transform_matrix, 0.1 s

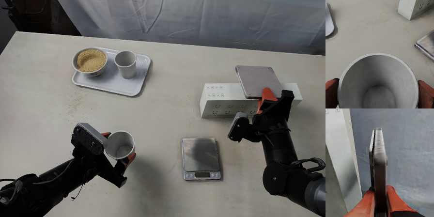R 390 -215 182, 98 -2 -20, 20 -4 98, 11. L 240 140 116, 68 -43 -59, -54 -84 0, 77. Camera 61 7 642, 50 6 -86, 12 -99 0
right matrix: 0.029 0.198 0.980 0.390 0.999 -0.035 -0.022 -0.215 0.030 0.980 -0.199 0.182; gripper: 0.011
left matrix: 0.495 -0.537 0.683 0.240 -0.316 -0.844 -0.434 0.140 0.809 -0.001 -0.587 0.116; gripper: 0.077

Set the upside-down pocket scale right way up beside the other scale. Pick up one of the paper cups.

right matrix: 0.038 0.195 0.980 0.378 0.969 -0.247 0.012 -0.197 0.244 0.949 -0.198 0.187; gripper: 0.000
left matrix: 0.531 -0.458 0.713 0.250 -0.176 -0.882 -0.436 0.143 0.829 0.106 -0.549 0.124; gripper: 0.076
